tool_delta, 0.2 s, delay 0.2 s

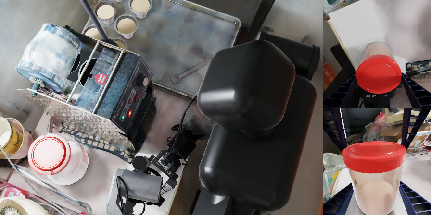R -56 1177 72, -63 6 -78, -78 1 63, 86. L -59 1108 68, -2 100 -1, -80 -1 60, 87. Camera 1221, 0 95 30, 100 0 0

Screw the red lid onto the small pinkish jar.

R498500499500500500517 L500500500500500500516
